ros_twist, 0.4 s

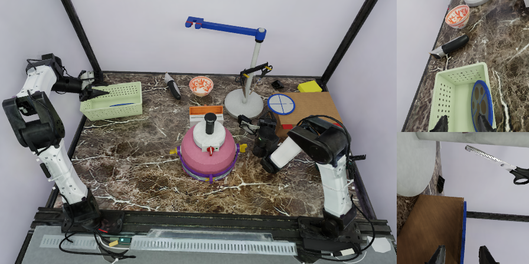R 421 -231 94, 96 -29 -3, 4 4 100, 34. L 457 421 182, 40 -74 -54, -90 -20 -40, 29. Camera -198 36 863, 56 2 -83, 4 -100 0

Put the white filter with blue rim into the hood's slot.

right_twist: {linear: {x: 0.000, y: 0.000, z: 0.000}, angular: {x: -0.01, y: -0.01, z: 0.01}}
right_gripper: {position: 0.032}
left_twist: {linear: {x: 0.000, y: 0.000, z: 0.000}, angular: {x: 0.00, y: 0.00, z: 0.00}}
left_gripper: {position: 0.030}
